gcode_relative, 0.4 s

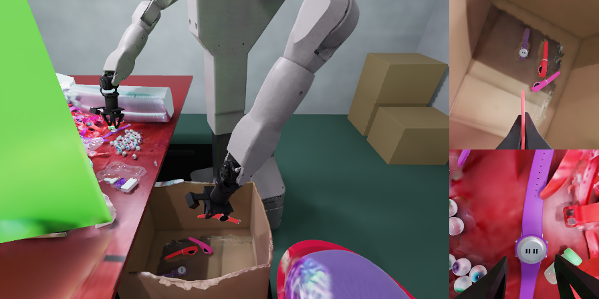R 556 -86 41, 15 14 -98, 66 -75 0, 44. L 246 582 -1, 39 -14 -91, 9 -98 19, 3. Base. Camera 359 1115 633, -25 -79 -56, -95 31 0

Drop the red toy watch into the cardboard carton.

T1 G91 G1 X0.4 Y0.3 Z-9.1 A-0.2 B0.3 C0.0 S43.5
T2 G91 G1 X3.4 Y27.0 Z-49.5 A2.4 B0.2 C-0.2 S0.0
